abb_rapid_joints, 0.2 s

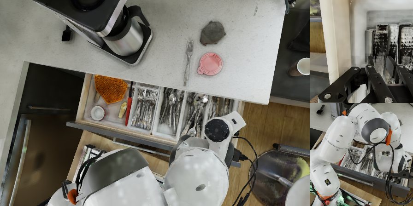R joints -29 35 -15 -133 -49 179 1, 384 -342 -139, 3 -26 -96, -11 96 -26, 28. Camera 384 -153 753, 1 18 -98, 33 -93 -16
MoveAbsJ [-28.7,35.4,-15.3,-133.4,-49.0,178.8,1.1], vmax, fine, tool0;
g_MoveTo 28.2;

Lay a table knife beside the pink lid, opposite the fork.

MoveAbsJ [-33.2,36.3,-11.1,-132.6,-47.5,177.3,-1.8], vmax, fine, tool0;
g_MoveTo 18.4;
